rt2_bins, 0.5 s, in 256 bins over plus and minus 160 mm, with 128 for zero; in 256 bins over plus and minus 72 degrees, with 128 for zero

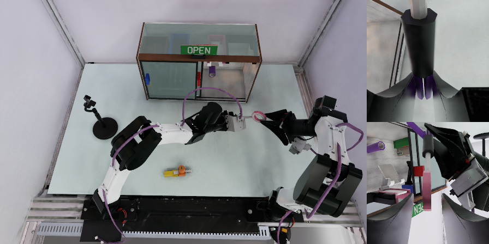R 291 -276 194, 39 63 -67, -81 58 7, 35. L 371 -154 80, 49 -76 -43, -78 -16 -61, 19. Camera -169 6 955, 51 2 -86, 2 -100 -2

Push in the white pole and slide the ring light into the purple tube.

0 129 128 128 129 129 128 255 128 128 128 128 128 128 229
